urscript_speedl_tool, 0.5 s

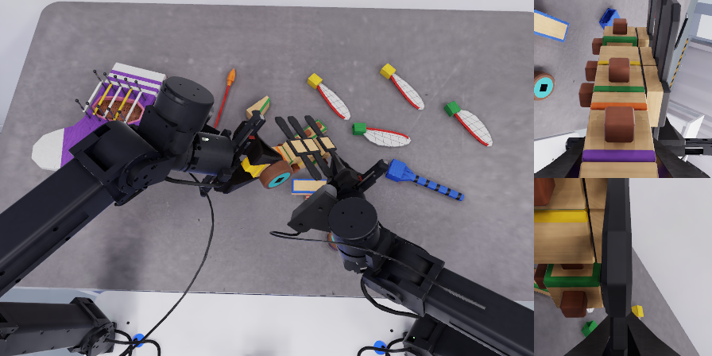R 121 610 294, -9 28 95, 53 -80 28, 5. L 7 558 263, 79 59 15, 54 -79 29, 31. Camera 824, 0 92 39, 100 0 0

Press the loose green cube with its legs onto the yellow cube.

speedl(in_tool([0.010, 0.000, -0.005, 0.00, 0.00, 0.00]), a=5) # right
rq_move(255) # right
speedl(in_tool([0.000, 0.000, 0.000, 0.00, 0.00, 0.00]), a=5) # left
rq_move(208) # left
